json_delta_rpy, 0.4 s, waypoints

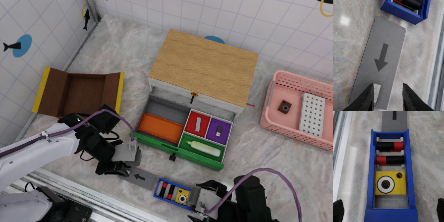R 169 -80 80, -2 71 -70, 100 3 1, 85. L 179 152 59, -18 -57 -80, -89 -25 37, 27. Camera 144 0 753, 36 14 -92, 35 -94 0

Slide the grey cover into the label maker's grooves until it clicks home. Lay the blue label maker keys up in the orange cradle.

{"right": {"position": {"x": -2.0, "y": -2.0, "z": -7.4}, "rotation": {"roll": -0.4, "pitch": 0.8, "yaw": -0.4}, "grip": 0.92}, "left": {"position": {"x": -4.4, "y": 13.2, "z": 5.6}, "rotation": {"roll": -14.0, "pitch": -14.8, "yaw": -7.2}, "grip": 0.30}}
